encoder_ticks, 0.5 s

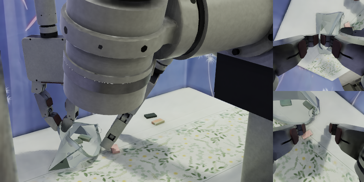R joints -12 100 147 88 41 -56 -96, 530 92 27, 45 26 -86, 61 -79 8, 100. L joints 163 -111 -73 -40 154 70 45, 575 241 77, -3 -3 -100, -78 -62 4, 18. Camera -342 628 582, 75 -55 -37, -59 -81 0
1910,3184,3725,3046,2512,1407,951,100,3906,788,1218,1592,3799,2848,2558,18

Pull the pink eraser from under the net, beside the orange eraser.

1959,3163,3738,3053,2651,1418,905,100,3910,789,1221,1599,3803,2853,2558,18
